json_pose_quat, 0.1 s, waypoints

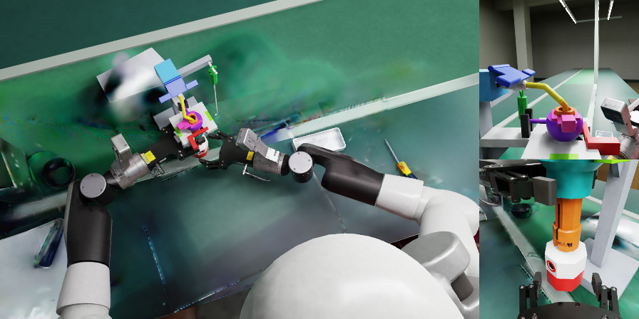R 503 -65 88, 73 65 -21, 67 -74 1, 68. L 522 -39 203, 7 -100 0, -100 -7 -1, 56. Camera 153 50 1059, 28 -17 -95, -52 -86 0
{"right": {"position": [0.503, -0.065, 0.088], "rotation": [0.221, -0.725, -0.283, -0.588], "gripper": 0.068}, "left": {"position": [0.522, -0.039, 0.203], "rotation": [0.480, 0.516, -0.486, 0.516], "gripper": 0.056}}

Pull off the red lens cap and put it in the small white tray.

{"right": {"position": [0.511, -0.055, 0.086], "rotation": [0.220, -0.726, -0.281, -0.588], "gripper": 0.069}, "left": {"position": [0.521, -0.040, 0.202], "rotation": [0.480, 0.516, -0.485, 0.518], "gripper": 0.057}}
